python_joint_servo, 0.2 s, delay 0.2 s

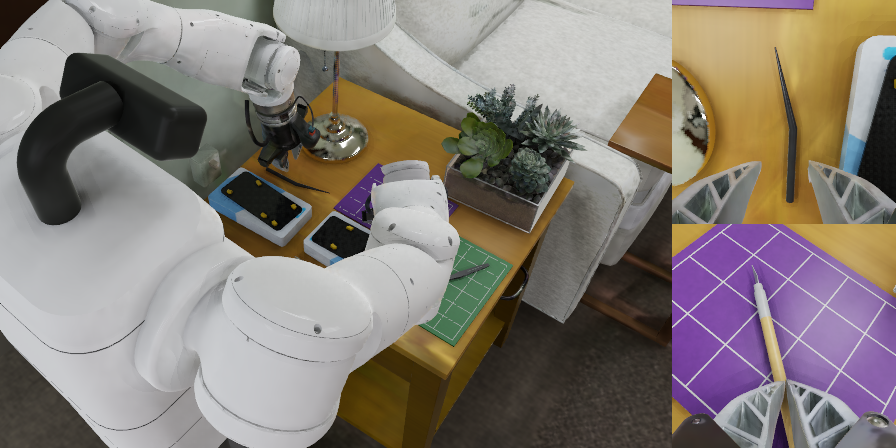R joints -31 -93 -6 -27 70 26 2, 593 38 15, 46 27 -85, 61 -79 8, 9. L joints 9 -55 34 -55 -32 20 -40, 554 285 75, 20 3 -98, -97 -11 -21, 31. Camera -199 -396 1089, 51 38 -77, 60 -80 0
right.servo_j([-0.549, -1.623, -0.108, -0.475, 1.216, 0.449, 0.038])
right.gripper.move(0.009)
left.servo_j([0.163, -0.967, 0.585, -0.964, -0.562, 0.344, -0.699])
left.gripper.move(0.031)

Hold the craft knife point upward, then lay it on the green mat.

right.servo_j([-0.638, -1.371, -0.059, -0.884, 1.219, 0.239, -0.220])
right.gripper.move(0.000)
left.gripper.move(0.030)
